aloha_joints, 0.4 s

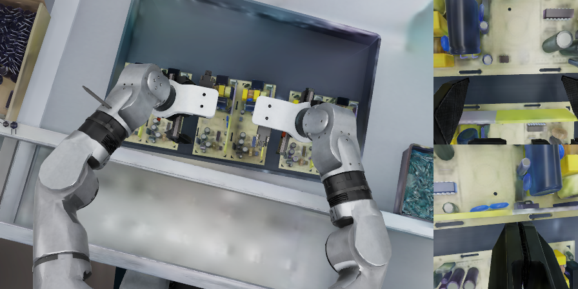R joints -69 -28 53 46 4 12 59, 371 -59 31, 17 44 -88, 98 0 18, 0. L joints -71 38 -65 43 -17 16 -67, 340 85 27, -1 -43 -90, -100 -6 3, 82. Camera 152 -1 851, 18 4 -98, 23 -97 0
[-1.247, 0.658, -1.130, 0.746, -0.294, 0.282, -1.175, 1.00, -1.198, -0.495, 0.929, 0.799, 0.068, 0.212, 1.025, 0.00]

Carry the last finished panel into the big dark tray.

[-1.236, 0.573, -1.133, 0.881, -0.272, 0.126, -1.133, 1.00, -1.202, -0.407, 0.929, 1.025, 0.061, 0.008, 0.993, 0.00]
